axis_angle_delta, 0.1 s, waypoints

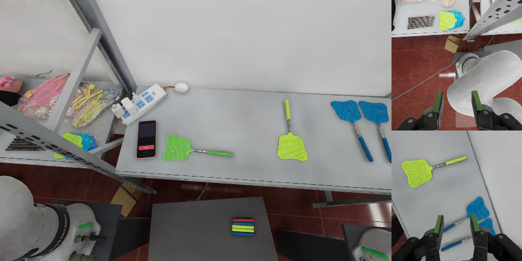R 369 -416 292, 32 25 -91, 92 -32 23, 45. L 42 557 533, 16 1 -99, -1 -100 -1, 46. Camera 62 65 659, 43 6 -90, 8 -100 -3

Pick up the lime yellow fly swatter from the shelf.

right position: 1.0 1.1 -1.2; rotation: -0.26 -0.12 0.96 10.0; gripper: 4.5
left position: -1.3 -5.6 1.1; rotation: -0.75 -0.21 0.63 0.8; gripper: 4.5
